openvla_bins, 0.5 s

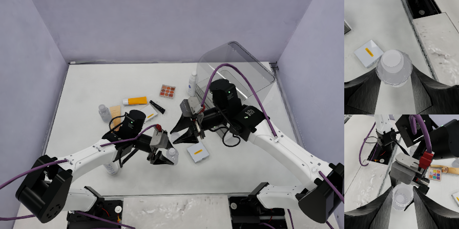R 8 69 723, -94 34 7, -27 -84 47, 31. L 3 154 850, 94 34 11, -24 83 -51, 45. Camera 951, 1 -52 -85

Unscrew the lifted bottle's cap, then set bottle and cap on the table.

127 128 129 128 128 128 0 129 128 128 128 128 128 0
